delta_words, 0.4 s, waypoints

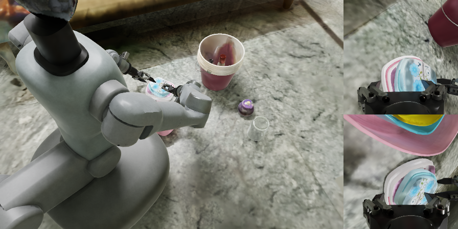R -21 1284 932, -39 74 56, -79 -57 21, 90. L -128 1282 1002, 67 74 5, 67 -58 -46, 92. Camera 1332, 0 86 52, 100 0 0

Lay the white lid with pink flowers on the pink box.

R left 14 down 8 away 9 tipaway 0 open 1 L right 15 down 8 near 9 tipaway 0 close 1
